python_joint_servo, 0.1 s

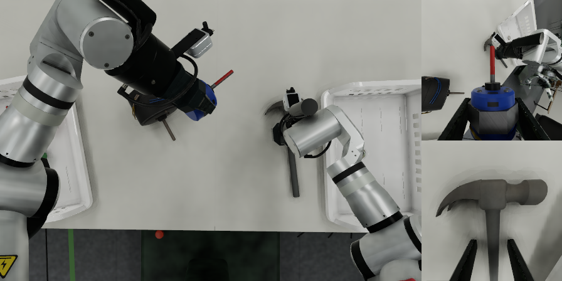R joints -41 -32 37 -68 -38 69 -67, 336 -221 16, 1 0 -100, 14 -99 1, 49. L joints -72 35 -31 -72 87 93 84, 390 37 303, -25 -53 -81, -49 -65 58, 70. Camera 303 -3 896, 1 1 -100, 2 -100 -1
right.servo_j([-0.717, -0.560, 0.638, -1.183, -0.664, 1.207, -1.167])
right.gripper.move(0.049)
left.servo_j([-1.256, 0.611, -0.545, -1.249, 1.519, 1.626, 1.468])
left.gripper.move(0.070)

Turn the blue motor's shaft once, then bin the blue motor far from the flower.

right.servo_j([-0.698, -0.620, 0.620, -1.344, -0.682, 1.310, -1.117])
right.gripper.move(0.050)
left.servo_j([-1.258, 0.576, -0.548, -1.214, 1.558, 1.656, 1.635])
left.gripper.move(0.055)
